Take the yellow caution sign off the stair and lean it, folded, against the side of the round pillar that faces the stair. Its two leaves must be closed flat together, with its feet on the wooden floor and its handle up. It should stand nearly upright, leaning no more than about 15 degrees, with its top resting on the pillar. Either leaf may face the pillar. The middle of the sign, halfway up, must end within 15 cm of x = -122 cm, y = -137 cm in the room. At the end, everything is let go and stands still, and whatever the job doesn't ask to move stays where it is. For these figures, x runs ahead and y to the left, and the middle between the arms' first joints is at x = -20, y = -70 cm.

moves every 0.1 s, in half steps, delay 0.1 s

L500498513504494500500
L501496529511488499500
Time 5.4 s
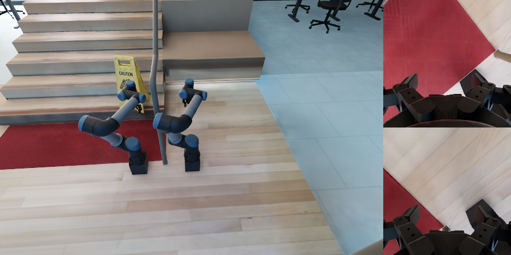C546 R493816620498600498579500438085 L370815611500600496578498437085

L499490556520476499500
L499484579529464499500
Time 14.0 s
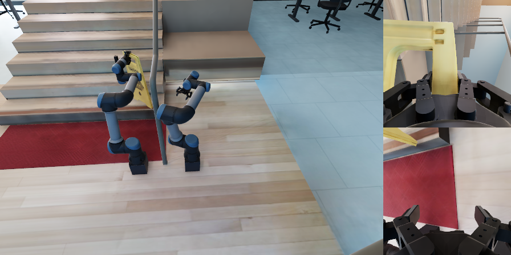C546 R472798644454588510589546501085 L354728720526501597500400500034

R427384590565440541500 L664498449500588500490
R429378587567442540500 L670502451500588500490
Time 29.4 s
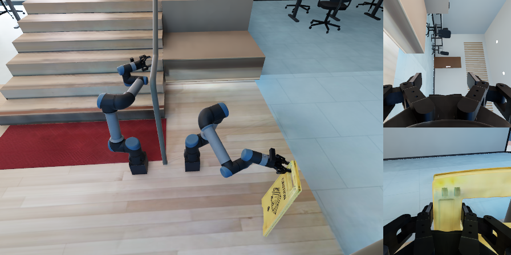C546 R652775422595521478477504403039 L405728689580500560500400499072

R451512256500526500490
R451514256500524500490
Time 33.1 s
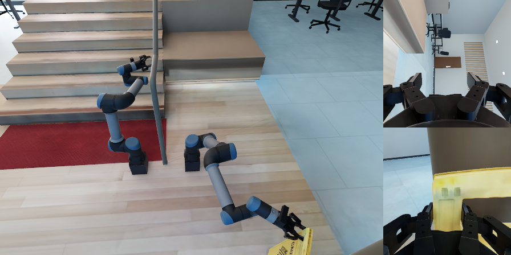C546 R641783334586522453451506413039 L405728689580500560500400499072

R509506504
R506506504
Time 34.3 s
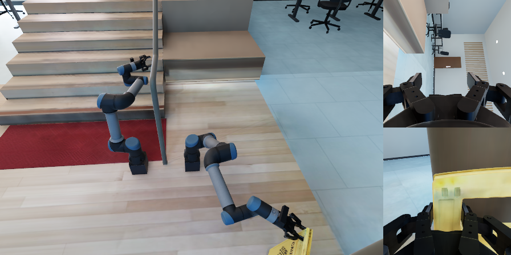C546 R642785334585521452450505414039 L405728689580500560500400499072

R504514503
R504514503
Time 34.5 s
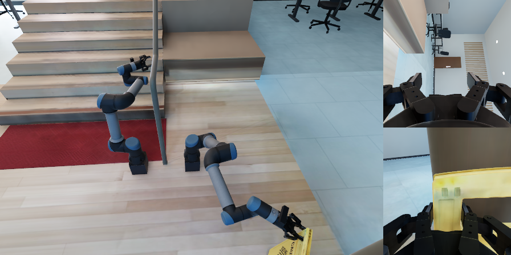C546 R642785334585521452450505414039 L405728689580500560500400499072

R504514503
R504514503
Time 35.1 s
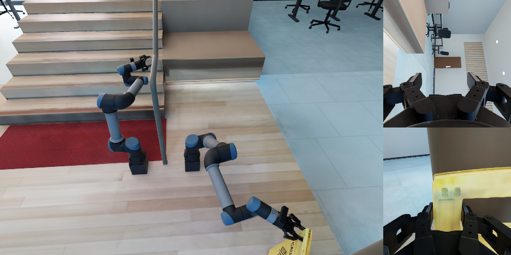C546 R642786334585521452450505414039 L405728689580500560500400499072

R504516503
R500500500
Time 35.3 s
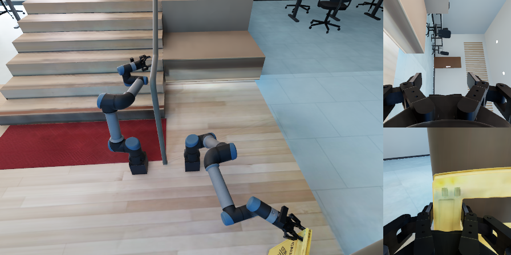C546 R642786335585521452450505414039 L405728689580500560500400499072

R500500500500500500490
hold
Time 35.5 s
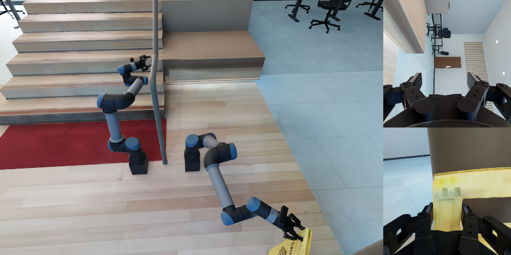C546 R642786335585521452450505414039 L405728689580500560500400499072

hold
R520502490502500504490
R540504478504500509490
R558506469506500513490
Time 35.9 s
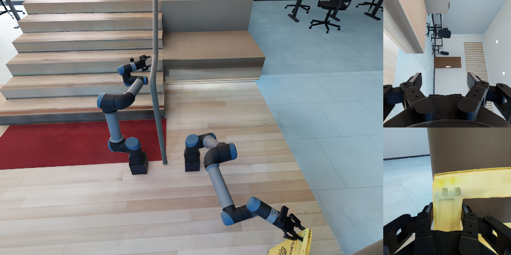C546 R643786334585521452450505414039 L405728689580500560500400499072

R572506461507500514490
R577506461508500516490
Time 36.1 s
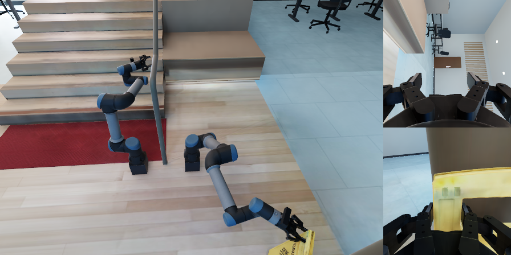C546 R646787331584525452450505414039 L405728689580500560500400499072

R577508461508500516490
R558506473506500513490
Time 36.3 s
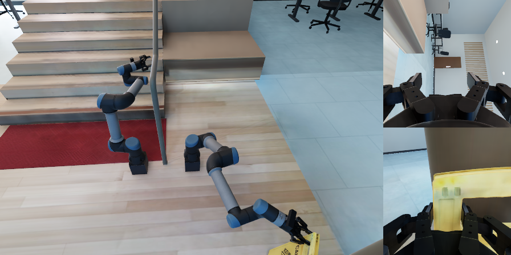C546 R651787329583528453449505414039 L405728689580500560500400499072

R539504485504500507490
R522504495
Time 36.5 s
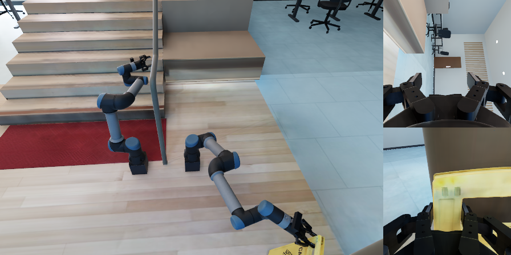C546 R654787327583531453449505414039 L405728689580500560500400499072

R513502500
R507502501
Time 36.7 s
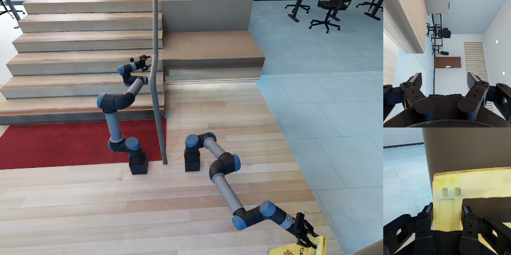C546 R655787326582532453449505414039 L405728689580500560500400499072

R505502502
R505500502
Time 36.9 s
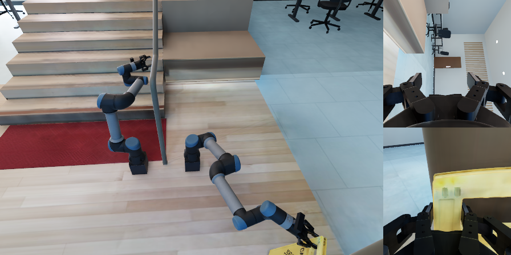C546 R656788326582532453449505414039 L405728689580500560500400499072

hold
hold
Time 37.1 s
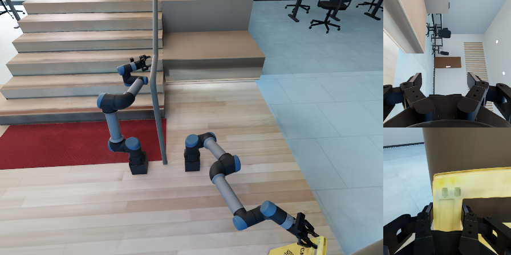C546 R656788326582532453449505414039 L405728689580500560500400499072

hold
hold
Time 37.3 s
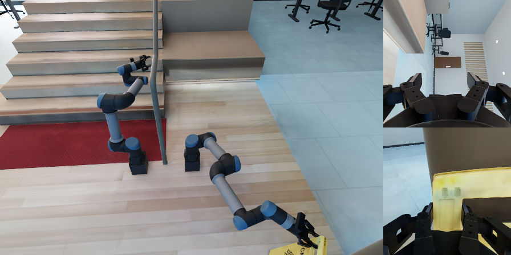C546 R656788327582532453449505414039 L405728689580500560500400499072

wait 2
R497502499
R497504499
R497506499
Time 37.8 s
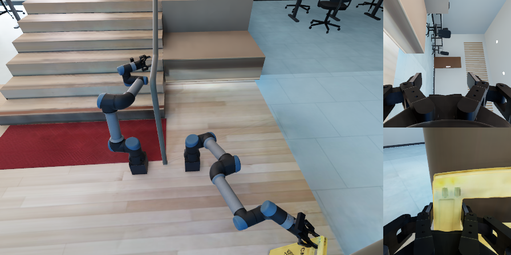C546 R656788327583532453449505414039 L405728689580500560500400499072

R498506501
R500500500
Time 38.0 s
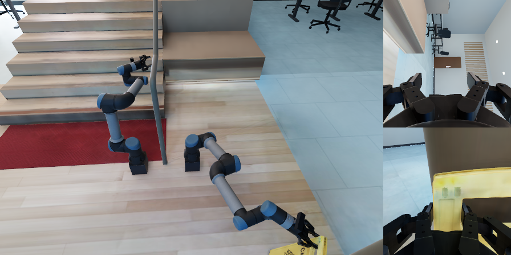C546 R656788327583531453449505414039 L405728689580500560500400499072

hold
R500498500
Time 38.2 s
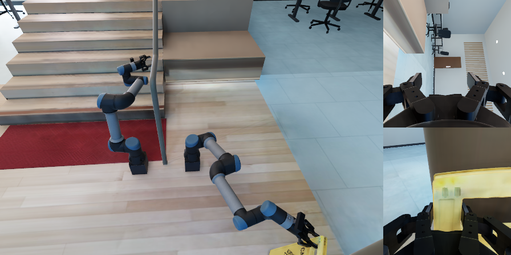C546 R656788327583531453449505414039 L405728689580500560500400499072

hold
hold
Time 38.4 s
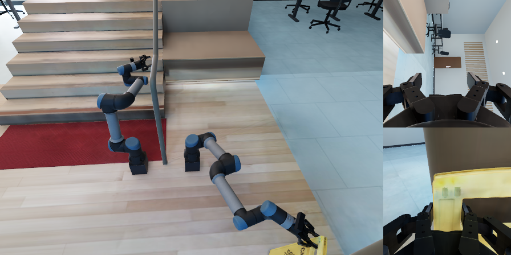C546 R656788327583532453449505414039 L405728689580500560500400499072

hold
hold
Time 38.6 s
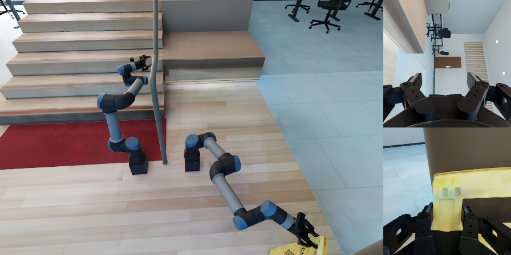C546 R656788327583532453449505414039 L405728689580500560500400499072

R500498500500500500529
R500498500500500500529
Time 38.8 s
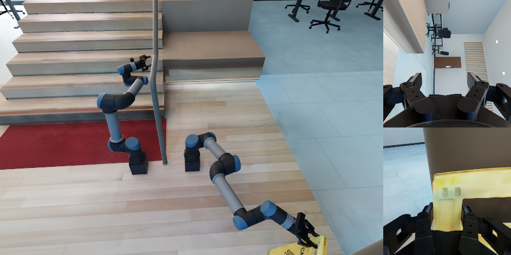C546 R656788327582532453449505414039 L405728689580500560500400499072

R500500500500500500529
R500500500500500500529
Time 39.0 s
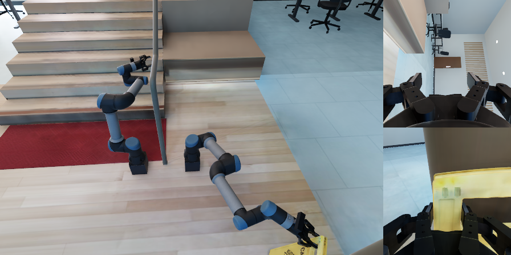C546 R656787327582532453449505414040 L405728689580500560500400499072

R500502500500500500528
R500502500500500500513
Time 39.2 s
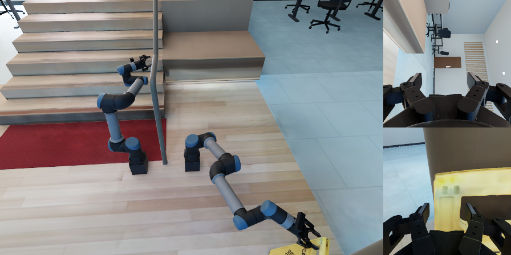C546 R656787327583532453449505414062 L405728689580500560500400499072

hold
hold
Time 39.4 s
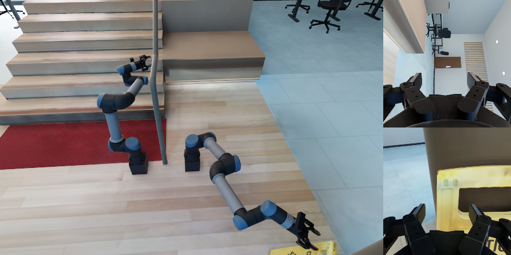C546 R656787327583531453449505414068 L405728689580500560500400499072

hold
hold
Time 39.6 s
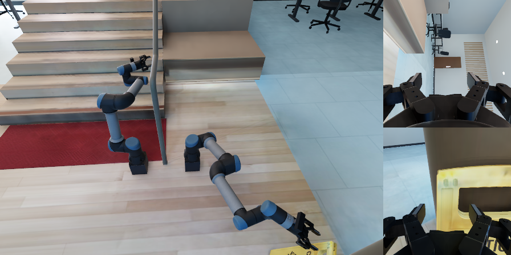C546 R656787327583531453449505414068 L405728689580500560500400499072

hold
hold
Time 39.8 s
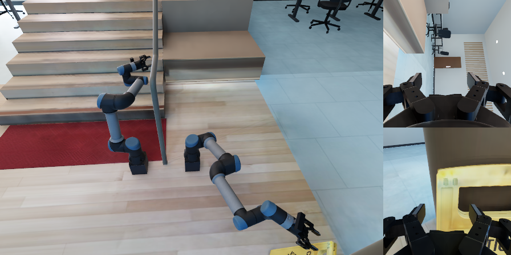C546 R656788327582532453449505414068 L405728689580500560500400499072

hold
R497496504
R494496505
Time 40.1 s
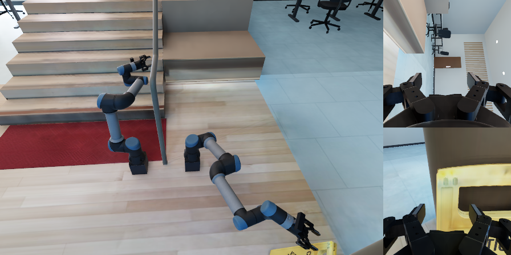C546 R656788327582532453449505414068 L405728689580500560500400499072

R483494515
R472492525
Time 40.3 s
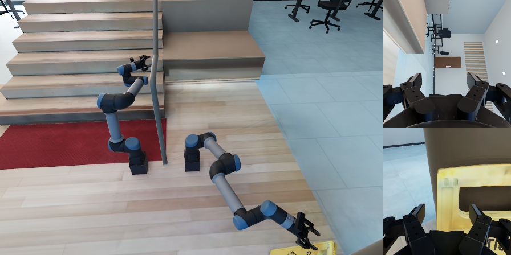C546 R656787327583532453449505414068 L405728689580500560500400499072

R448488548
R425484569
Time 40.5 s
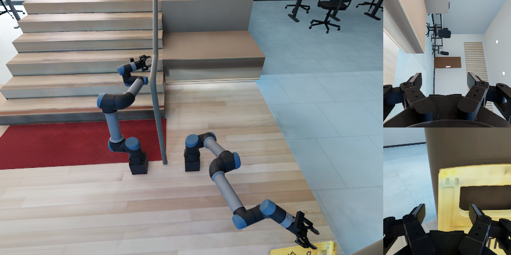C546 R654787329583532453449505414068 L405728689580500560500400499072

R402478590
R384476608
